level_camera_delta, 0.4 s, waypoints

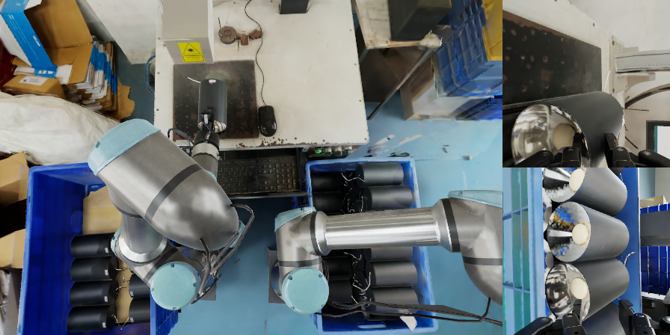R 641 1090 26, -81 58 -4, -58 -81 -3, 43. L -133 899 368, -1 49 87, -1 -87 49, 27. Camera 1004, 0 98 21, 100 0 0

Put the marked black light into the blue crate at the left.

R500500500500500500499 L494462504497498500473
